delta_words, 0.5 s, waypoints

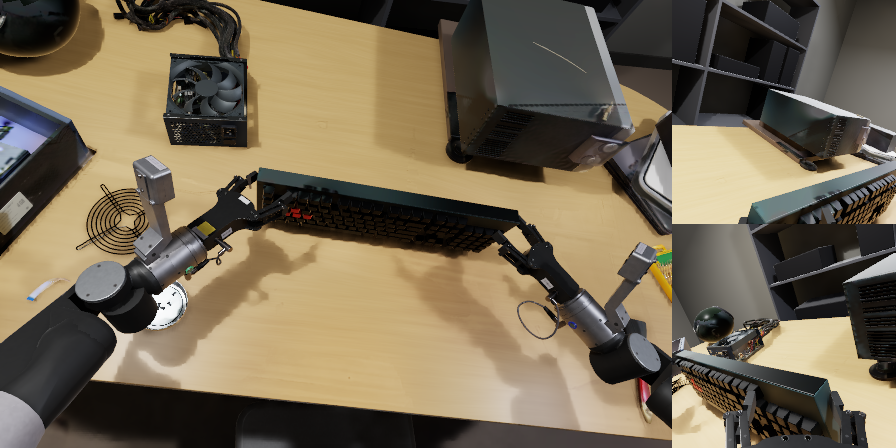R 405 581 311, -62 -2 79, 75 31 59, 70. L -5 581 349, 69 5 73, 70 -30 -64, 70. Camera 726, 16 88 45, 98 -18 0

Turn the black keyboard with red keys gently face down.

R left 12 down 3 near 53 tipaway 3 ccw 1 L right 10 down 6 near 55 tipaway 3 cw 2 tipright 1
